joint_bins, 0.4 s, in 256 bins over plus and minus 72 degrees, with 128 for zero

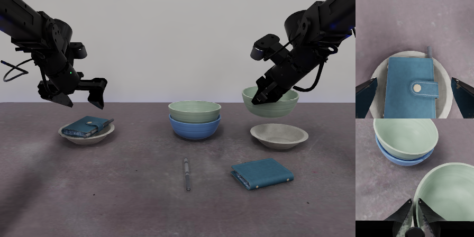R joints 7 111 89 -26 -24 -43, 504 -173 124, 53 47 -71, 79 -58 20, 6. L joints -3 123 102 -29 12 11, 563 239 94, 59 -24 -77, -32 -95 5, 87. Camera -319 -10 353, 95 2 -32, 2 -100 0

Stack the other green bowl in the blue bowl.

137 135 150 114 130 130 0 128 128 128 128 128 128 255
